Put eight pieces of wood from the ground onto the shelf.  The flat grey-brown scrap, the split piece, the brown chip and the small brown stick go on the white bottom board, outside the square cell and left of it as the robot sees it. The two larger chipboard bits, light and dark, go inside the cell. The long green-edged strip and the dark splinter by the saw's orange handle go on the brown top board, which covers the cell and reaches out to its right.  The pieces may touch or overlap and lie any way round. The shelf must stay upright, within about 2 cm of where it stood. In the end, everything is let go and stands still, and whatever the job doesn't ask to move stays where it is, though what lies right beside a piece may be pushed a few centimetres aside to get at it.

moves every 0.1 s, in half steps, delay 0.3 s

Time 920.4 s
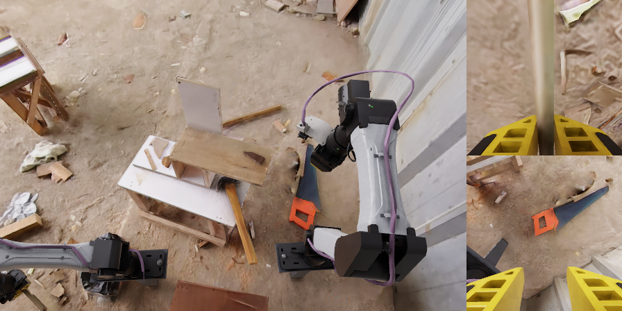C557 R557654348492597524563486577035 L317762281499600498557502582011

L496472501
L494472501
L488474501
L492484500
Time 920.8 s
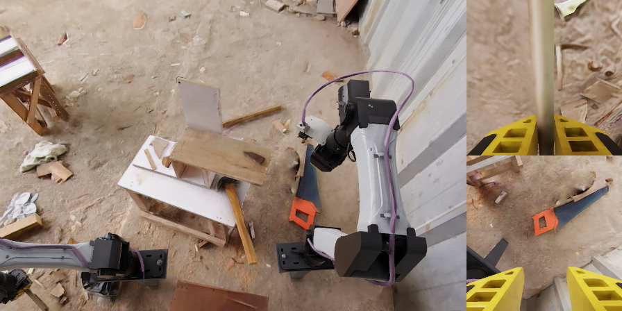C557 R557654348492597524563486577035 L319762282502600498557500582011

L498496500
L504504501
L504506501
L504506501
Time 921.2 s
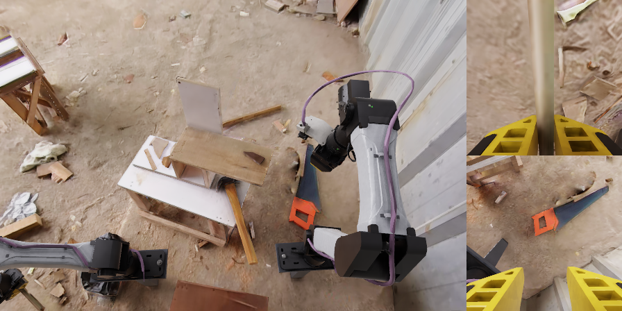C557 R557654348492597524563486577035 L317758281499600498557502582011

L502506502
L502506502
L502504502
L502504502
L502504500
L502504500
L506482501501502496490
L513458503501502494490
L519410510501514496490
L516362515500526500490
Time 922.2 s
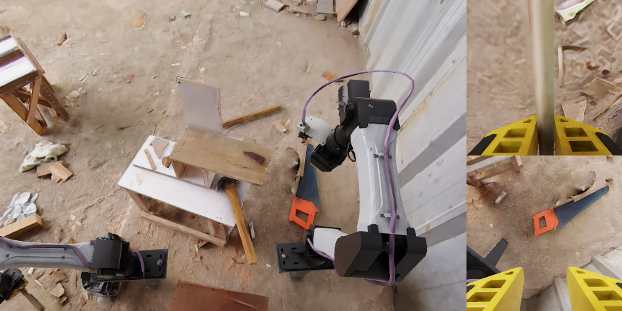C557 R557654348492597524563486577035 L318758281500600498557501582011

L515326531501540504490
L517318547500548508490
L545340574499558504490
L571362588500562500490
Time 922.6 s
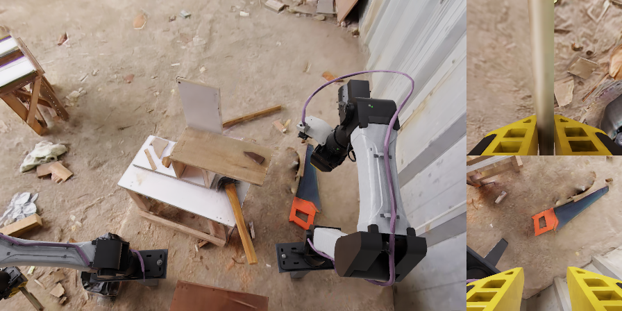C557 R557654348492597524563486577035 L321743282502600499563500578011

L588384597499566496490
L590392601499568496490
L588394601498570498490
L590394601498572500490
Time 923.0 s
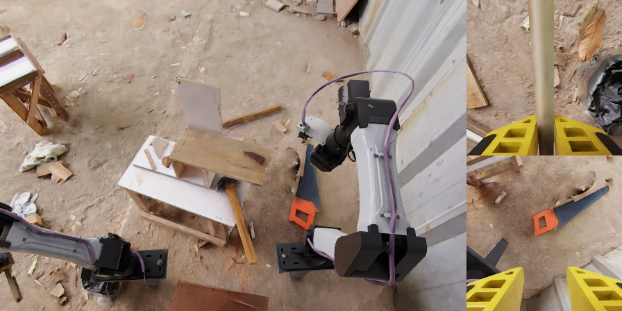C557 R557654348492597524563486577035 L328718296497600499583503555011

L591396596498576500490
L591398594498576500490
L594402590498578498490
L597404587498578498490
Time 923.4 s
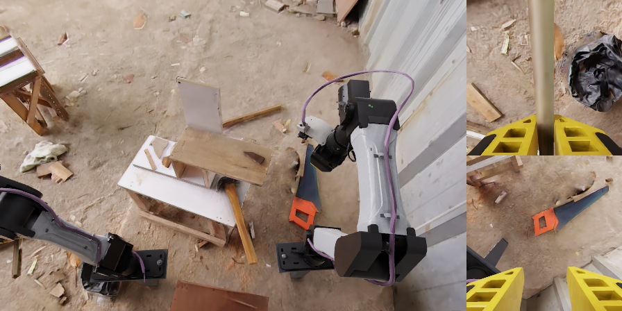C557 R557654348492597524563486577035 L341701314495600500598505521011

L599402584500578500490
L600400582503578503490
L611406575503580503490
L618412570503580503490
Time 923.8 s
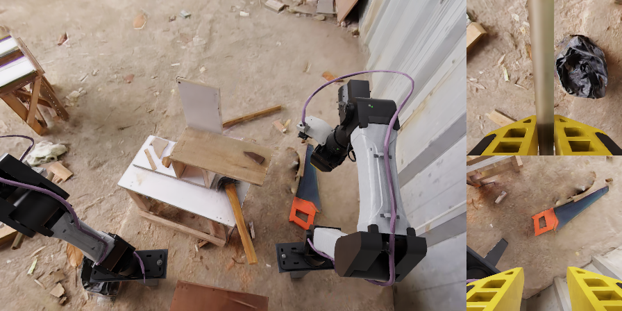C557 R557654348492597524563486577035 L356687330495600502598506479011

L629420561503580503490
L634426556505578503490
L642434548505576503490
L645440543505574503490
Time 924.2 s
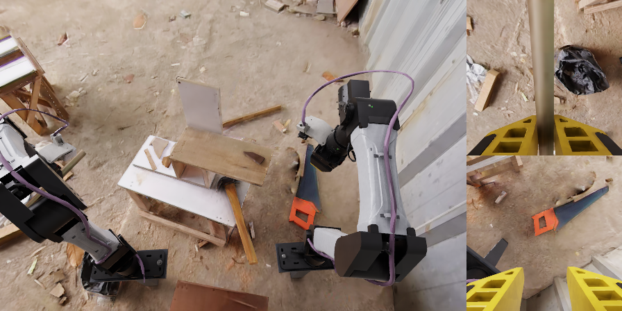C557 R557654348492597524563486577035 L374674344493600506580509440011

L650448536507572503490
L648454530507570503490
L649458524507566503490
L651462523509564502490
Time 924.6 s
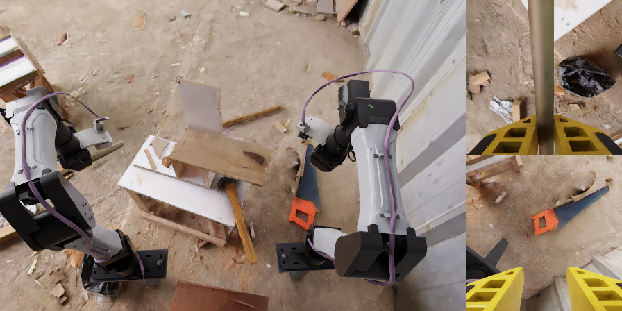C557 R557654348492597524563486577035 L398666353495599511547512413011

L652466521509560502490
L652470519509556502490
L652478519508550500490
L652488521504546501490
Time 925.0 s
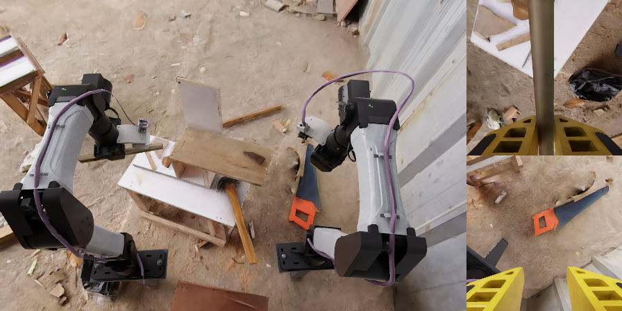C557 R557654348492597524563486577035 L425661357499599514508514401011

L656496518505540503490
L660498519507536503490
L654500519508526500490
L647502524508518498490
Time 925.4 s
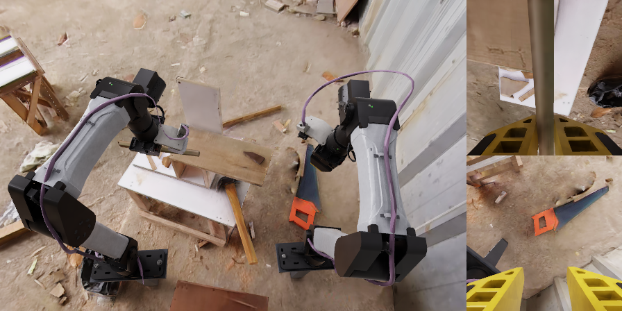C557 R557654348492597524563486577035 L452659358504599516477516404011

L619522528509506496490
L597538529509498496490
L561554523507494496490
L540564522507494496490
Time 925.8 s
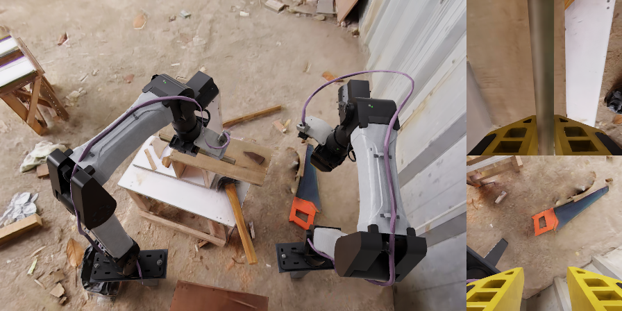C557 R557654348492597524563486577035 L477661358507599516460517410011

L518562516504494499490
L511550514504496499490
L514526515506498499514
L514514515506498499512
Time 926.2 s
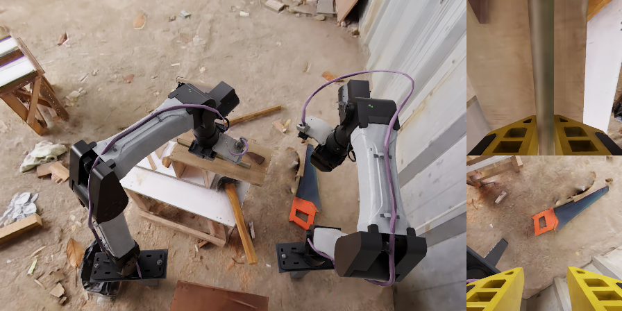C557 R557654348492597524563486577035 L482670358506599515461516409011

L513504513505498497510
L511506512
L508506510
L508506510
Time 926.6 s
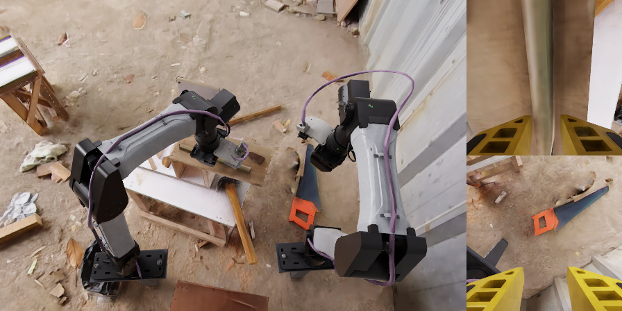C557 R557654348492597524563486577035 L483673359506599516461517409022

L506506509
L503506505
L503506503
hold
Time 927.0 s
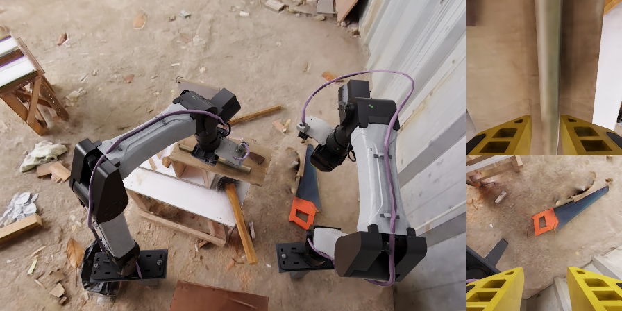C557 R557654348492597524563486577035 L484673360507598517462519409022

hold
hold
hold
hold
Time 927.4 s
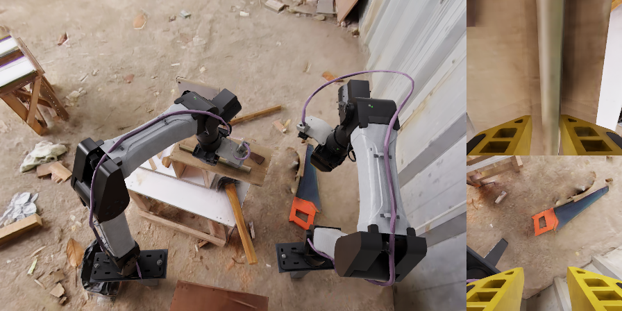C557 R557654348492597524563486577035 L484674360507598517462518409022

L494486493498500502500
L489472486497500505500
L480444484
L469422482498498502500
L446424486500490500500
L423434487500484498500
L379454490500470498500
